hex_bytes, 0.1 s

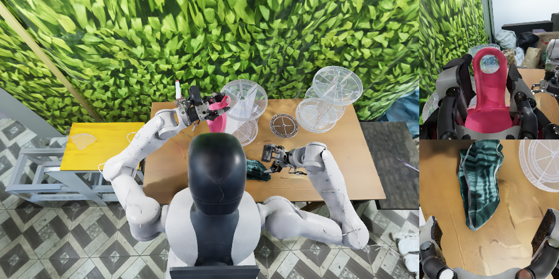R 255 1031 421, -59 76 27, 24 -15 96, 120. L 53 745 539, 94 -23 25, 28 10 -96, 41. Camera 1208, -1 89 46, 100 1 0

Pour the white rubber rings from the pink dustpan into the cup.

8008008008008008000067698127A780778D7F5FFF
